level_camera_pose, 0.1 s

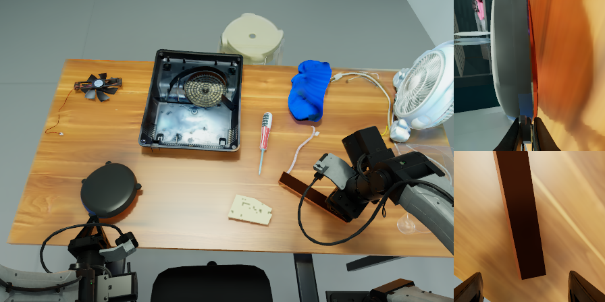R 293 711 236, -4 99 15, 66 -9 74, 64. L -292 778 189, -18 28 94, 9 96 -26, 10. Camera 818, 3 89 45, 100 -4 0
R573678309496599515566491574064 L427694297482528594509596474010

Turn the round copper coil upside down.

L425699296481537591508593464000
